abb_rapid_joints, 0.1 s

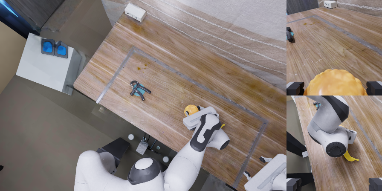R joints 12 -25 -26 -130 11 110 -40, 435 -325 426, 12 35 -93, 93 -35 -1, 78. L joints -62 48 28 -95 34 124 -72, 579 -64 91, 39 65 -66, 82 -57 -8, 72. Camera 356 156 1181, 13 9 -99, 51 -86 -1
T_ROB_R: MoveAbsJ [12.5,-25.5,-26.1,-130.1,11.2,109.5,-39.5], vmax, fine, tool0;
T_ROB_R: g_MoveTo 78.0;
T_ROB_L: MoveAbsJ [-62.3,48.4,27.9,-95.0,34.0,124.4,-72.4], vmax, fine, tool0;
T_ROB_L: g_MoveTo 72.0;

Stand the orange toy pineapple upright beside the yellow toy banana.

T_ROB_R: g_MoveTo 77.7;
T_ROB_L: MoveAbsJ [-63.0,46.1,27.8,-95.7,33.9,123.0,-71.5], vmax, fine, tool0;
T_ROB_L: g_MoveTo 78.0;
